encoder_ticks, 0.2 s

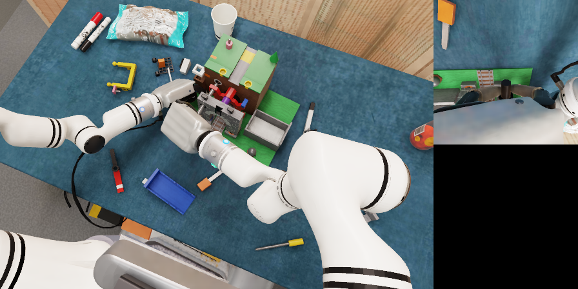R joints 96 -104 -18 -79 -55 61 -40, 333 114 98, 29 2 -96, 10 99 5, 13, tips -4 78 123, -2 117 129, -9 86 77, -27 86 72, -46 90 69. L joints -34 -103 -20 -62 88 38 -22, 416 116 33, -8 -76 -64, 99 -11 0, 21, tips -2 73 133, 0 119 140, 10 86 85, 28 87 81, 46 93 78. Camera 132 -46 767, 28 11 -95, 39 -92 0
3143,860,1847,1150,1420,2744,1589,13,-4,78,123,-2,117,129,-9,86,77,-27,86,72,-46,90,69,1665,876,1822,1342,3055,2475,1800,21,-2,73,133,0,119,140,10,86,85,28,87,81,46,93,78

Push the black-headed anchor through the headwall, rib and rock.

3143,859,1847,1151,1420,2744,1589,0,-4,78,123,-2,116,129,-9,86,77,-27,86,72,-46,90,69,1666,876,1822,1341,3053,2475,1803,0,-2,73,134,0,119,140,10,86,85,28,87,81,46,93,78
